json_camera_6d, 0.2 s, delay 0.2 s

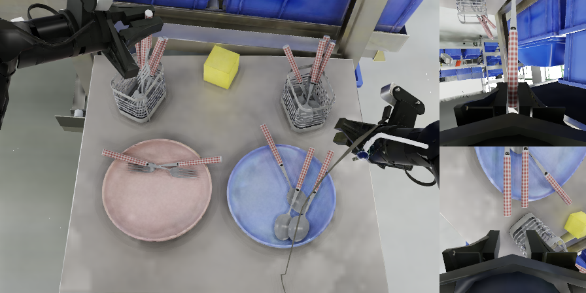R 240 -4 849, -35 -3 94, -83 -45 -32, 32. L -104 -188 682, 79 -32 53, -50 -83 25, 11. Camera 860, 3 -44 -90
{"right": {"position": [0.240, -0.004, 0.849], "rotation": [-0.429, 0.894, -0.128, -0.834, -0.447, -0.324], "gripper": 0.032}, "left": {"position": [-0.104, -0.188, 0.682], "rotation": [-0.355, 0.463, 0.812, -0.503, -0.827, 0.252], "gripper": 0.011}}

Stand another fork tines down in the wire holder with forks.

{"right": {"position": [0.228, 0.009, 0.855], "rotation": [-0.424, 0.879, -0.216, -0.810, -0.475, -0.343], "gripper": 0.032}, "left": {"position": [-0.137, -0.213, 0.691], "rotation": [-0.230, 0.532, 0.815, -0.592, -0.741, 0.317], "gripper": 0.000}}
